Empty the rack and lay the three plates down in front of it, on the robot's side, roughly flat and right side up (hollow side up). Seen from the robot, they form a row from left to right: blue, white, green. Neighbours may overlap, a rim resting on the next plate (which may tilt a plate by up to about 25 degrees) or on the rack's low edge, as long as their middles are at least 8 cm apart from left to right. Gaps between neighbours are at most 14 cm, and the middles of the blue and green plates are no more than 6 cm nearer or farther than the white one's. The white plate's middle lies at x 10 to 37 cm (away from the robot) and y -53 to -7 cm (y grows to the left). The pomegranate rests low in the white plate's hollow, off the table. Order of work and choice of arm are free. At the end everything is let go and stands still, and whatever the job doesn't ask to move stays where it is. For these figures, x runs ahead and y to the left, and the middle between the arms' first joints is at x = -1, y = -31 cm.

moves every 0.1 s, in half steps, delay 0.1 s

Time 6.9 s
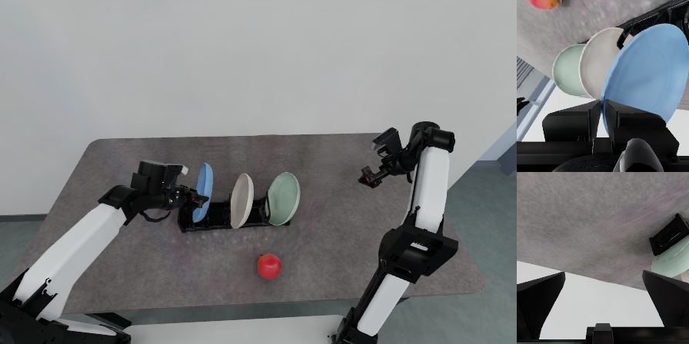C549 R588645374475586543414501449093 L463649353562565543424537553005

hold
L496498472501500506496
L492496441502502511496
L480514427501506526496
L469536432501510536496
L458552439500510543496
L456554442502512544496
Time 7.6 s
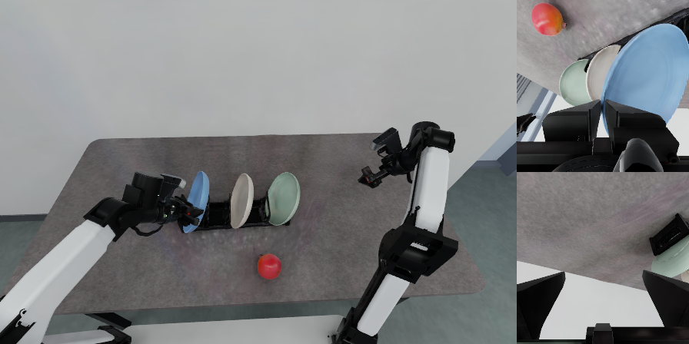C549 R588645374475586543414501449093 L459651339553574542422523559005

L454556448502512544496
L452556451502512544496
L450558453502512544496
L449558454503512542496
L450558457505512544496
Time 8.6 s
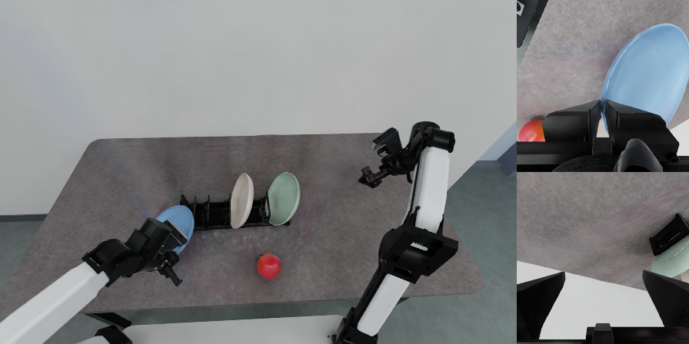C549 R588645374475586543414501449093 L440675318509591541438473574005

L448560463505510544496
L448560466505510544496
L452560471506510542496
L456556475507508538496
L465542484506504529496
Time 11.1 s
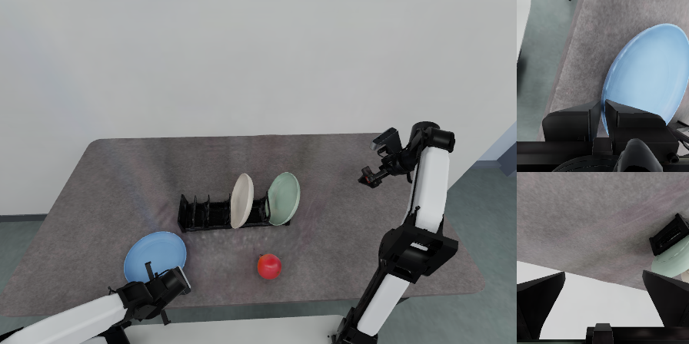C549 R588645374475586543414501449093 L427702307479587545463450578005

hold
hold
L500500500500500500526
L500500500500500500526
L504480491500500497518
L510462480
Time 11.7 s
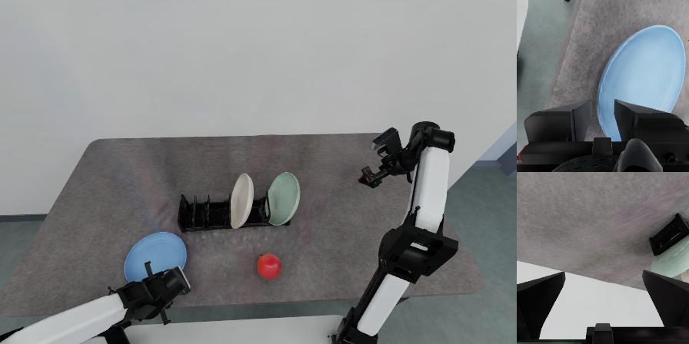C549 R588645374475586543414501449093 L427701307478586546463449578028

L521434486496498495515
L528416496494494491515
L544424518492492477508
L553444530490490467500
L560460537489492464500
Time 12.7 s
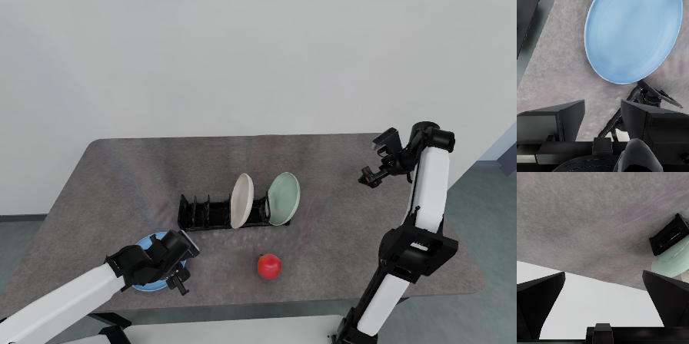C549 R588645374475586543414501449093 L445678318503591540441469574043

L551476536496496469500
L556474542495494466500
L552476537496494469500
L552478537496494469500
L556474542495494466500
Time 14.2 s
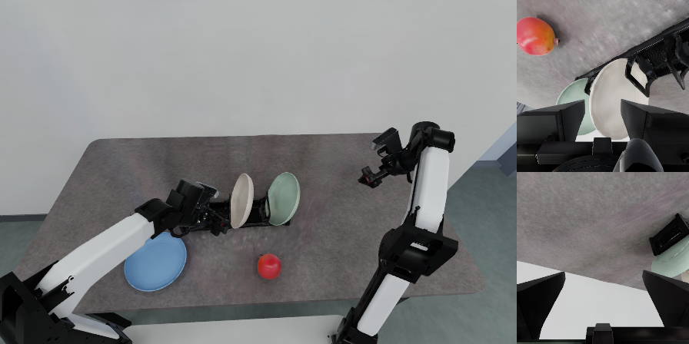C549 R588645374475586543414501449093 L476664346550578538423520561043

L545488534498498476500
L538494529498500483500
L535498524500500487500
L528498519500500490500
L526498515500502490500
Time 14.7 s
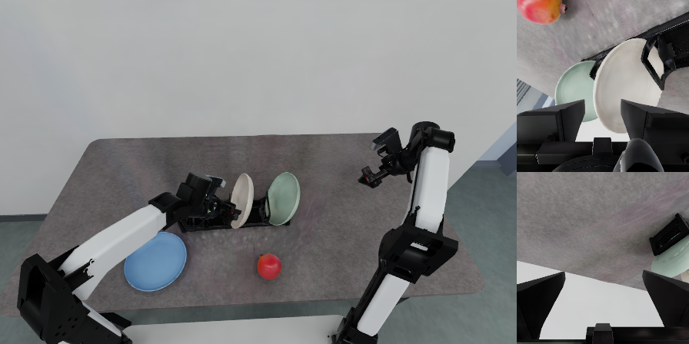C549 R588645374475586543414501449093 L483664353558572539424531557043

L522498514500502493500
L522498511500502493500
L522496511500502493500
L522498511500502493500
L518498509500504493500
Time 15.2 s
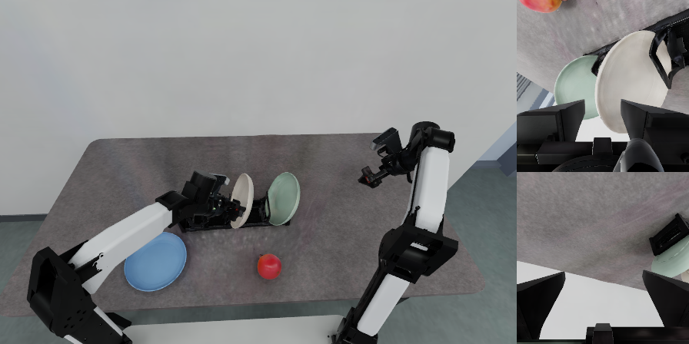C549 R588645374475586543414501449093 L487664356560570540424534556043

L514498505501504496500
L510496503
L508496503
L508498503
L506498502
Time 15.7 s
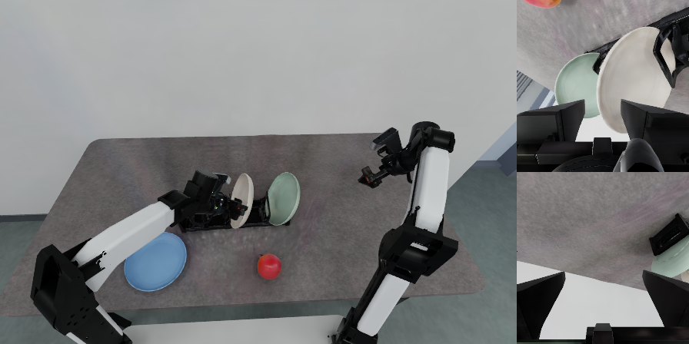C549 R588645374475586543414501449093 L488664356561569539425535556043

L506498499
L504498501
hold
hold
hold
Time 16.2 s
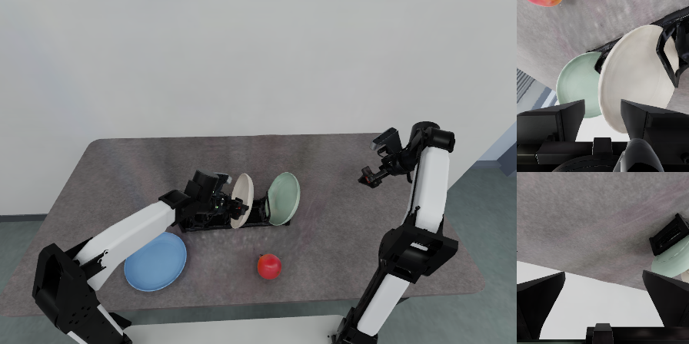C549 R588645374475586543414501449093 L489664356562568539426535557043

hold
L511512508
L522524514
L526528515500500500490
L522522514500498500490
L512508511501498498461
L504502505500498500466
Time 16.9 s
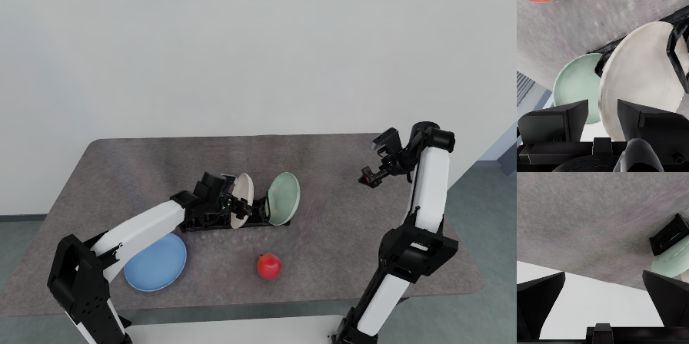C549 R588645374475586543414501449093 L493669359562568538426535558027

L499500502500498500481
L494504505
L494504505
L494504505
L496490505
L499476504
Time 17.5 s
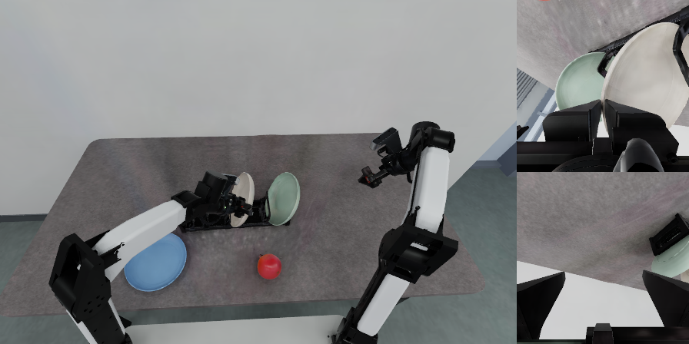C549 R588645374475586543414501449093 L494668359564567537427537558005

L506448499
L510428493
L510420483
L510420473
L507450478
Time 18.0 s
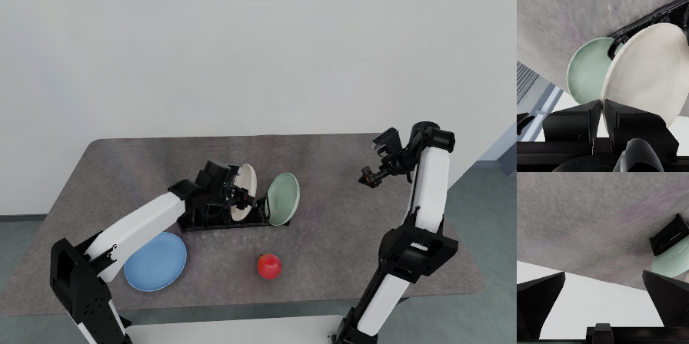C549 R588645374475586543414501449093 L497655358562568538426536557005

L504478488
L502496494
L504496495
L505494496
L505494496
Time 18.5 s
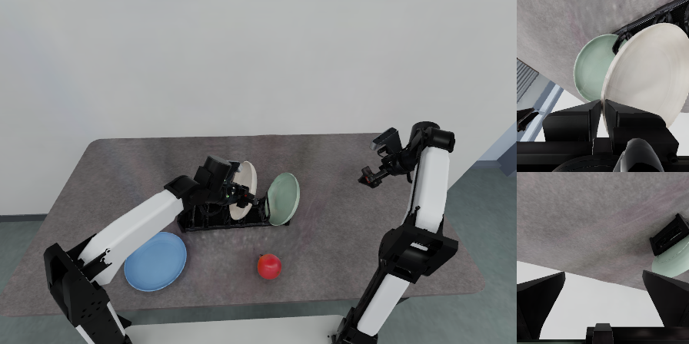C549 R588645374475586543414501449093 L497651356561569539425535556005

L505494496
L504494498
L503496500
hold
hold
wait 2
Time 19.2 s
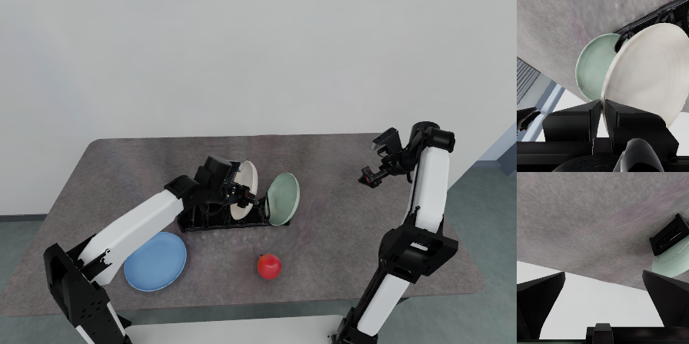C549 R588645374475586543414501449093 L497651356562568539426535557005

L497498470502504504497
L494496441503506510497
L494496448504506508497
L486512449507510518497
L476530445508516529497
L480524457506512525497
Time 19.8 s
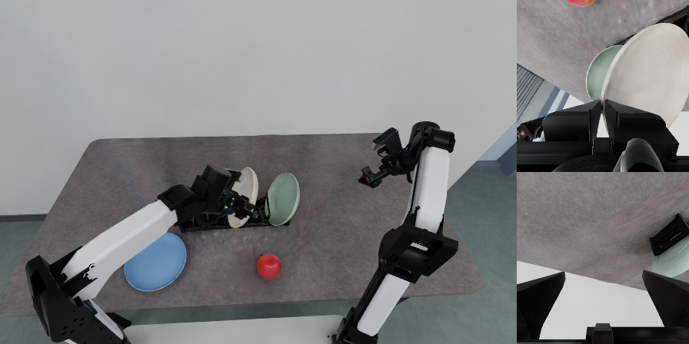C549 R588645374475586543414501449093 L496651343558573537427526564005

L478526456509516524497
L469536452512516531497
L463544442512522537497
L463548442512522537497
L458550446512522537497
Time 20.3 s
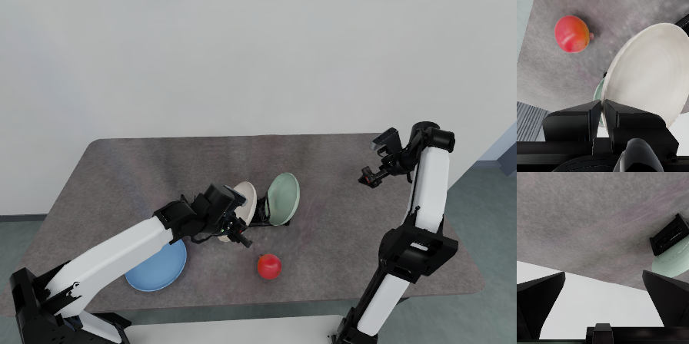C549 R588645374475586543414501449093 L490658331547581534435506576005

L458552449512522537497
L457552450515522536497
L459552452515522536497
L458554456515522536497
L457554458514522538497
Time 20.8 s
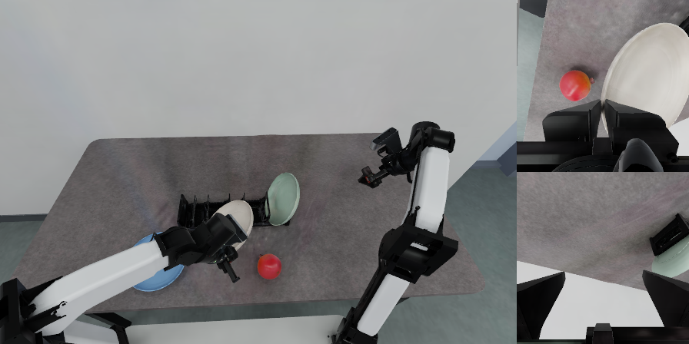C549 R588645374475586543414501449093 L482670318531588535453483586005

L457556460514522538497
L457558460515522536497
L456560465515520536497
L461560468515520536497
L464560475515520534497
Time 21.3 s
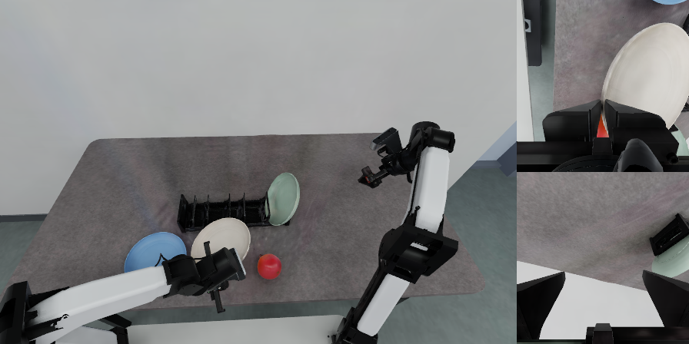C549 R588645374475586543414501449093 L475683309515591538475466591005

L469558482514518531497
L477540490512512524497
L484534498511508516497
L486532502509506512497
L487532500506504512497
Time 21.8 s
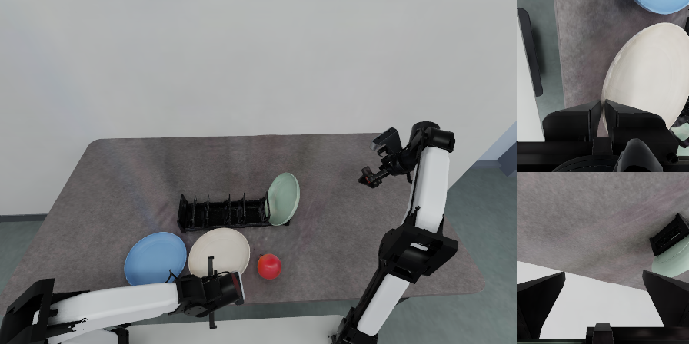C549 R588645374475586543414501449093 L471694305504590543493457590005

L489526502506502509497
L489522502504502508497
L488518503505502506497
L489516502507502508497
L489516502506502509497
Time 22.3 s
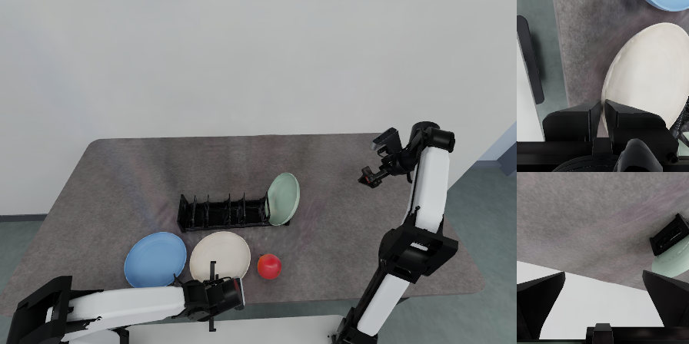C549 R588645374475586543414501449093 L471700304502590544497456590005

L486516502504500508497
L486514502505500506497
L488508503505500506497
L489502504504500505497
L488500503
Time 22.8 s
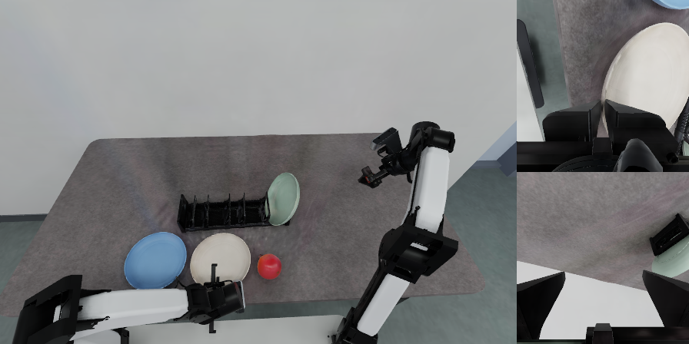C549 R588645374475586543414501449093 L470703304501589545499455589005

L489500502
L489500502
L489500502
L492500501
L494500501
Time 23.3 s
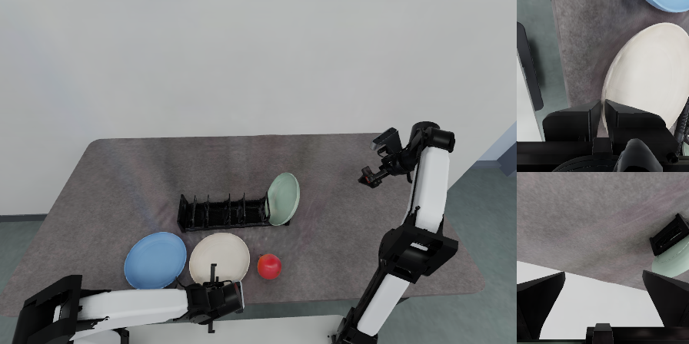C549 R588645374475586543414501449093 L469703304500589546500454589005

hold
hold
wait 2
R478510483 L500500500500500500526
R455518466 L500500500500500500526
R460512473500500497500 L501502498500500500519
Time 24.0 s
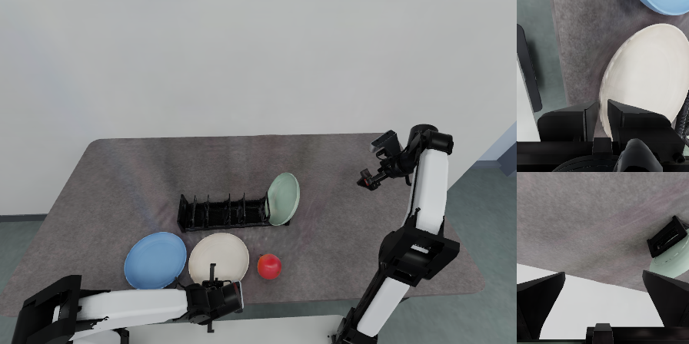C549 R585647371474587542414500449093 L469702304499588547500453588019

R459512474501498496500 L502490491
R456524465496498495500 L502478487
R446524459496498495500 L502468484
R465514474 L501476488
R465516474498500496500 L492468491497500500540
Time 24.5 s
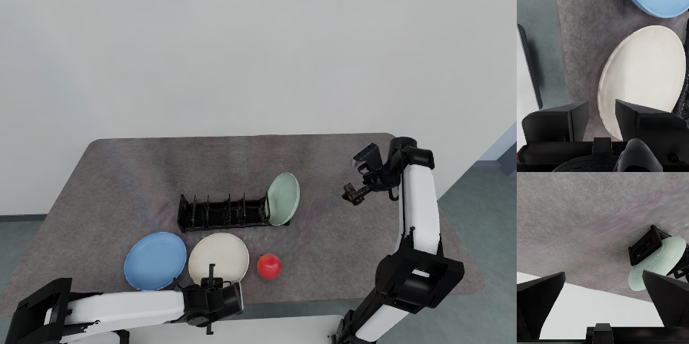C549 R573651362475588540416501446093 L469698303499588547500453588030

R455522466496498495500 L484454491497500500540
R444524458495496494500 L483444490498500499540
R463514472 L487464490499500502530
R468516473498500496500 L471476498498500503518
R458522466496500495500 L454474508499500502506
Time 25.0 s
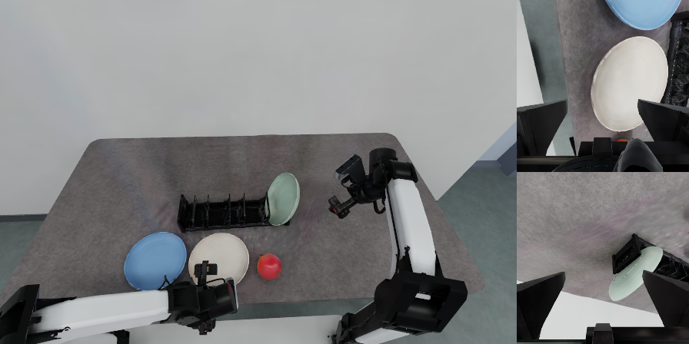C549 R562656354476590536418501443093 L465689302499588547499453588089

R446524459495498496500 L442472511
R463516472 L459484504
R465516474498502496500 L459490504496504502500
R455520466498500493500 L450490510496504502500
R444524458495498494500 L440486513
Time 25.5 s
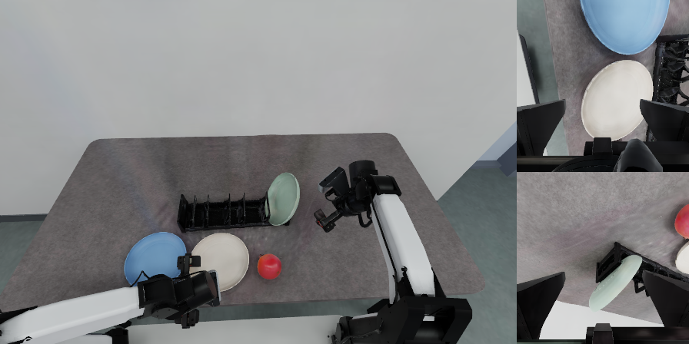C549 R550661344477592532420501440093 L453683305499588548497452588092

R466518472 L462492507496506502500
R468518473498502496500 L462494507496506502500
R457522468498500496500 L452492511
R446524459496498495500 L442488514
R466516475 L462494507499506502500
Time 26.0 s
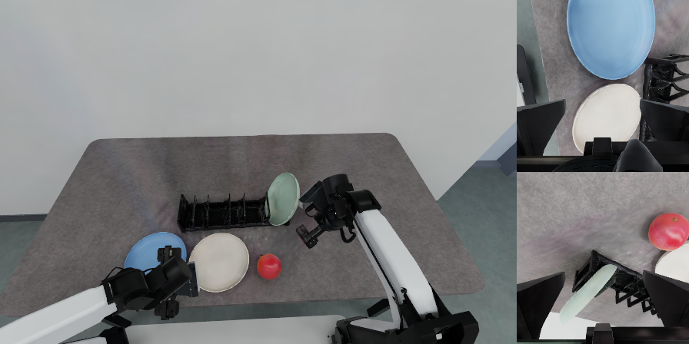C549 R538666335479594527422501437093 L440679309498587549497451587092

R466518475500502497500 L464494505497508500500
R456522469498502496500 L454490511497506500500
R446526462496500495500 L445488516497506500500
R465518476 L466494509497508500500
R467520478500502497500 L470490507497508500500
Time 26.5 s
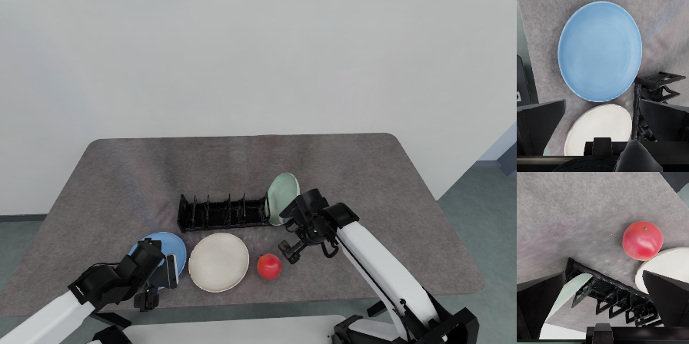C549 R528671328480595524423500436093 L429677312497587549497451587092

R457526470500500497500 L462484511498508499500
R451528466498500496500 L455480514498506499500
R464520478 L472482511498508499500
R476522489 L488482506498510499500
R481526496502502497500 L498480503500508497500
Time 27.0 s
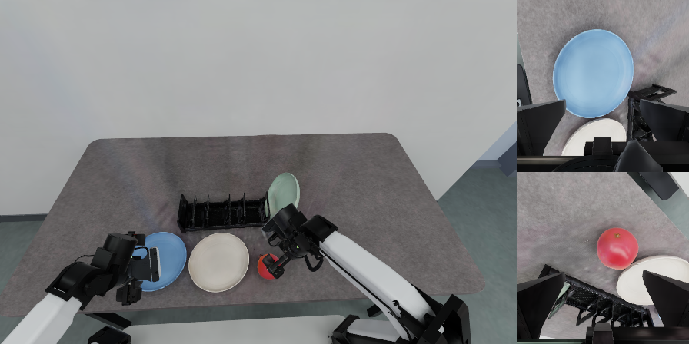C549 R518677321482596520425500434093 L419674315496588548498452588092

R481526496 L499480502500506497500
R484522498 L500484500498506496500
R488516499 L503486500498506496500
R492514501 L504488501500504497500
R493512502 L504490501
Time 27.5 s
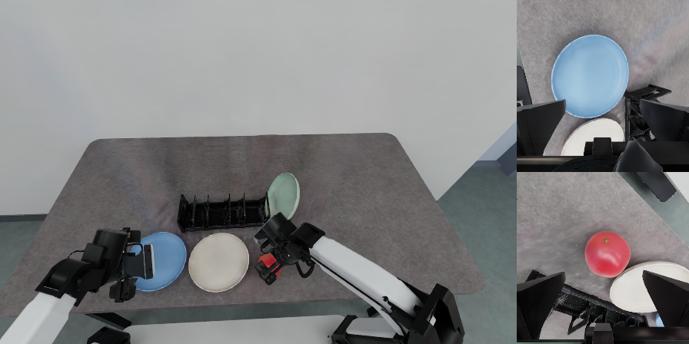C549 R514682319483596520425500434093 L417670316497588548499452588092

R493510502 L503490500
R493510500 L503490500
R493510500 L504490501500504497500
R498506503 L504494501498504496500
R501502506 L507496500499504494500
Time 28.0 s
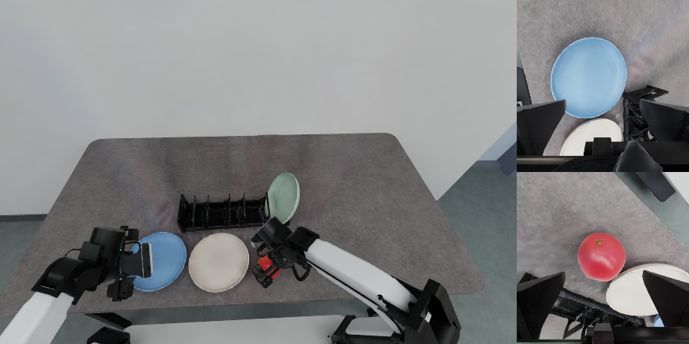C549 R512685318483596520425500434093 L416669316496588548499452588092

R502500504 L508498499501506496500
R502500504 L508498499501506496500
R504500505 L507498500
R502500504 L510498500
L507498500
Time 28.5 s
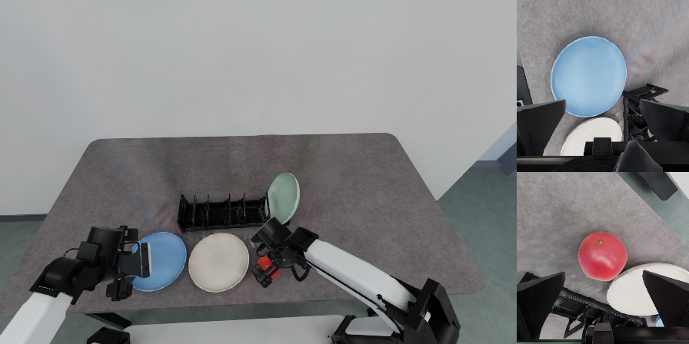C549 R512685318483596521424501435093 L416668316498588548500452588092

L504498501
hold
hold
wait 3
R496522505
R493546510
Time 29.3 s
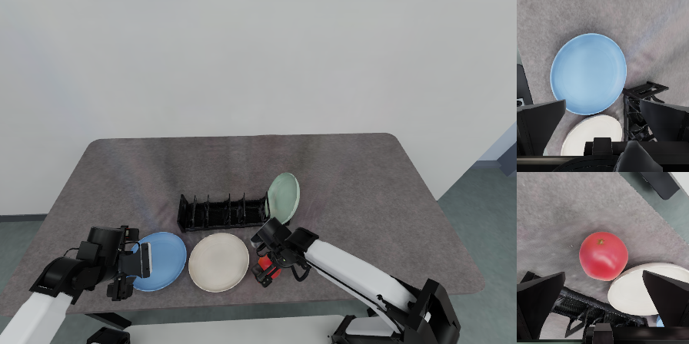C549 R512686319483596521424501435093 L417668316499588548500452588092

R488562513
R484562518
R485550516
R489536514
R494516508500500503460
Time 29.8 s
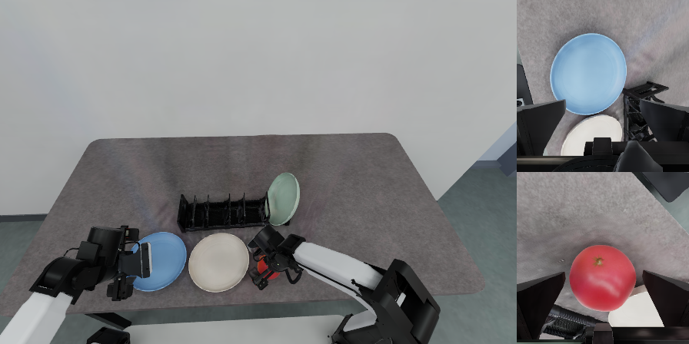C549 R510700321484596521424501435093 L417668316499588548500452588092

R496506505500500503460
R499502502499500502460
R499500502500500500460
R499500502500498500460
R500500503500498500460
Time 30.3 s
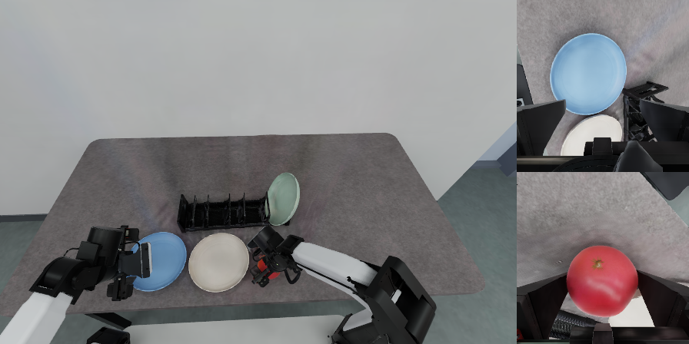C549 R509700321483596521424501435076 L417668316499588548500452588092

R499480502
R500460500
R500430500
R499410502
R500438500
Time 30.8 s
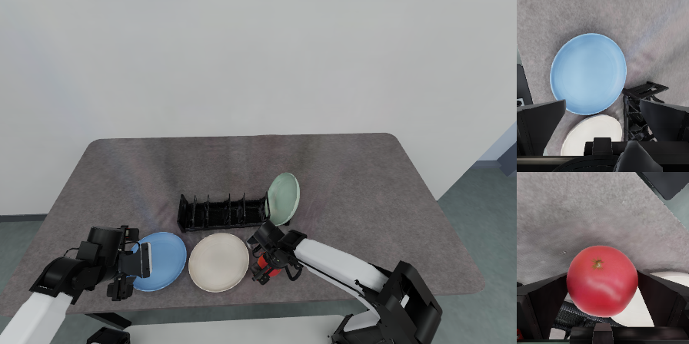C549 R509692321483596521424501435076 L417668316499588548500452588092

R505476496
R505496496
R500494500
R498494503
R499494502
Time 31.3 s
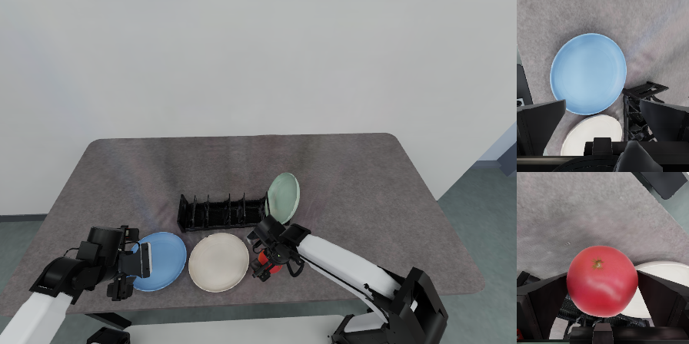C549 R510687321484597520424501435076 L417668316499588548500452588092

R499494502
R499496502
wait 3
R476484505500506500490
R454470508500512500490
R436480509502520501490
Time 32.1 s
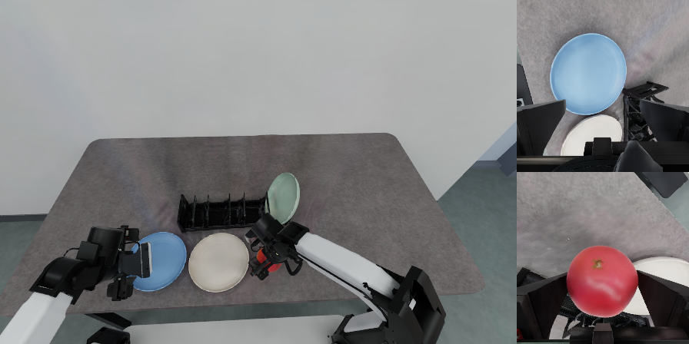C549 R505684322484596521423501436076 L417668316499588548500452588092

R432498507500526500490
R434506508498528499490
R432508511500528500490
R430510513500530500490
R432514511500528497490
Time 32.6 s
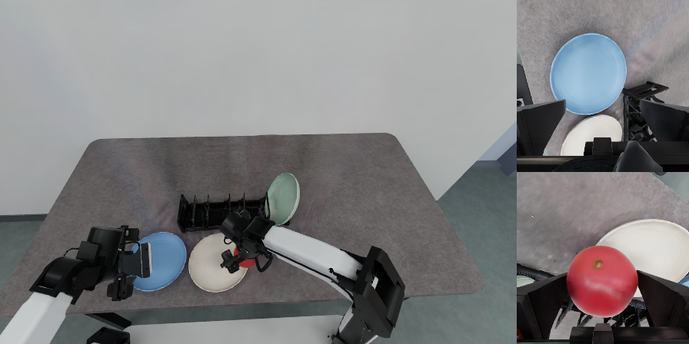C549 R489684325487596523414500449076 L417668316499588548500452588092

R434520511500528497490
R440526510501528498490
R446528509501526498490
R465520506501520498490
R484526505502512497490
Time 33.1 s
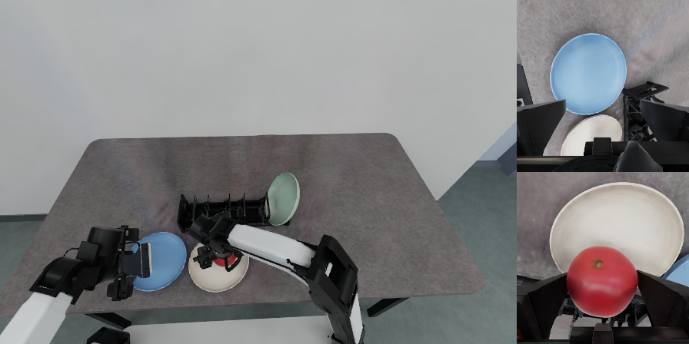C549 R473688327490596525406499466076 L417668316499588548500452588092

R494532505501508496490
R492534504502506497490
R492528504
R493524502
R499524502
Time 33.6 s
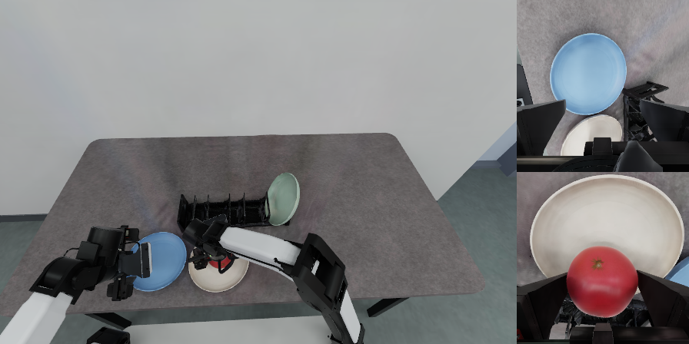C549 R470694327491596525404499470076 L417668316499588548500452588092

R502524501501504496490
R500522503501504496490
R500524503
R499518502
R500510503
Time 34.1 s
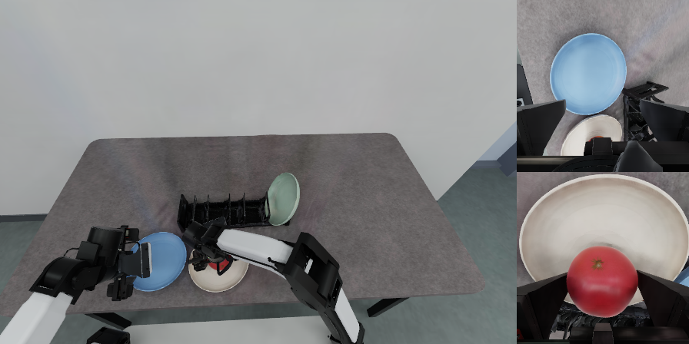C549 R469698327493597525404500472076 L417668316499588548500452588092

R503508502
R504506501
R504506501
R504506501
R504506501
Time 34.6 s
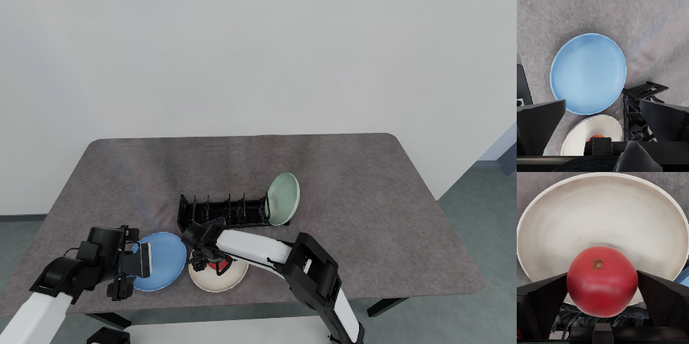C549 R468699328493596525404500472076 L417668316499588548500452588092

R503504500
R503504500
hold
hold
hold
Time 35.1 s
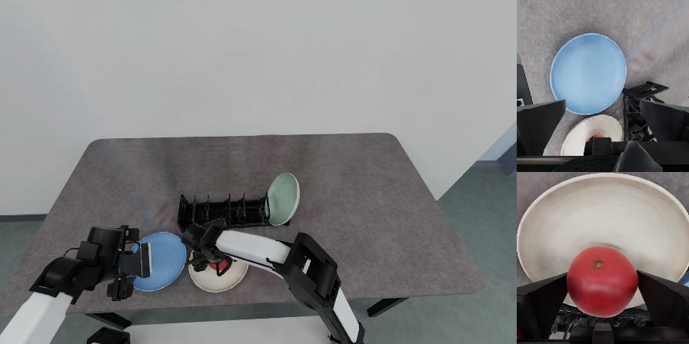C549 R469699328494596526404501472076 L417668316499588548500452588092

hold
R500500500500502500517
R500500500500502500517
R500500500500500500514
hold
hold
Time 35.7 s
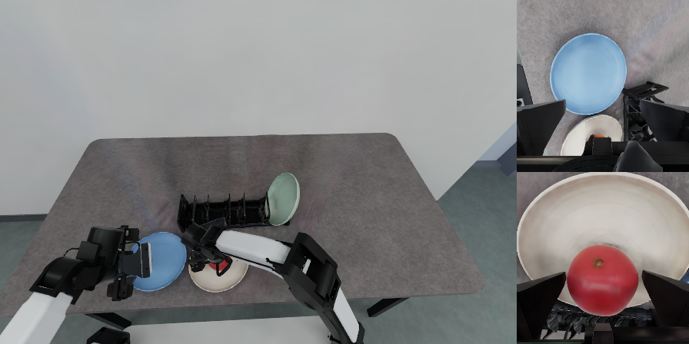C549 R469699328494596526404501473091 L417668316499588548500452588092

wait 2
R502480491
R504462488
R504434481
R507420478
R533414490502508497500
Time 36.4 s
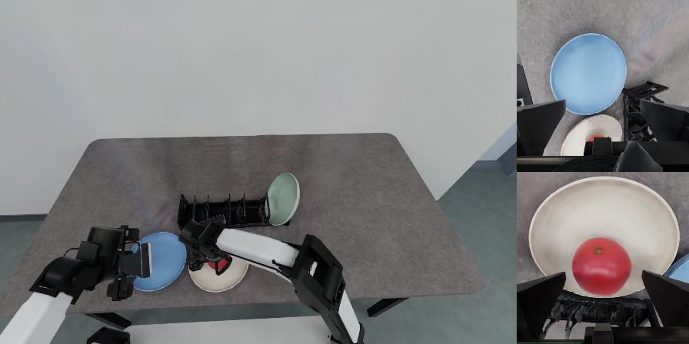C549 R469688325493596527404500472091 L417668316499588548500452588092

R556418505506516492500
R572440524511526488460
R575460534515532486460
R555480526513526490465
R556484529513528490484
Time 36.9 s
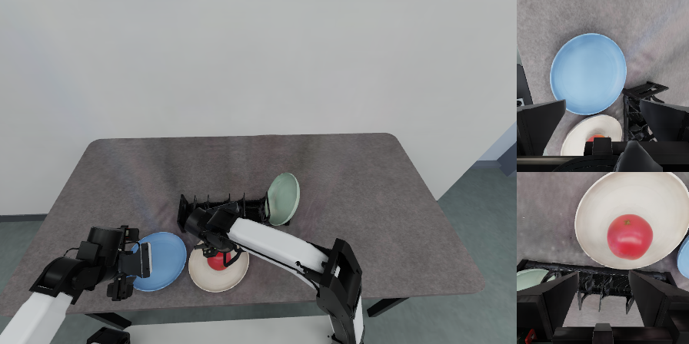C549 R481674330503594535401507489049 L417668316499588548500452588092

R563482532516530489494
R556484529513526490500
R557484530513526490500
R565484534514530488500
R557484530513526490500
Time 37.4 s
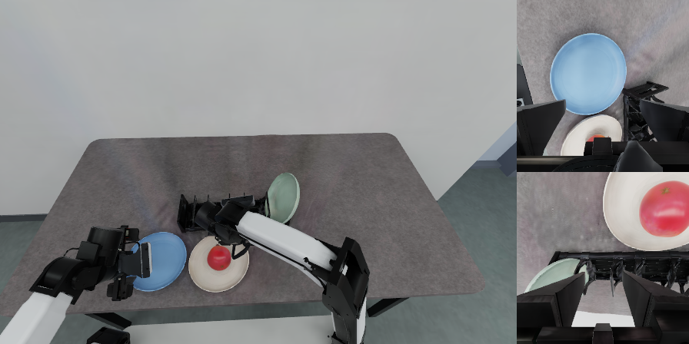C549 R492671336515590541401513508044 L417668316499588548500452588092

R558486529514526488500
R563484532516530489500
R556486529513526490500
R558486529514526488500
R563486532517528488500
